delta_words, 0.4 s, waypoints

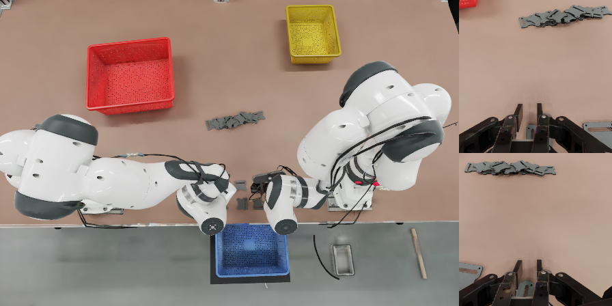R 147 1109 234, -8 80 60, 98 -5 19, 23. L -62 1102 235, -3 80 59, 100 2 2, 23. Camera 1128, 0 95 30, 100 0 0

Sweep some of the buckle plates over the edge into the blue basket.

R left 14 down 5 tipaway 1 tipleft 2 close 1 L right 6 down 12 away 1 tipaway 1 open 1
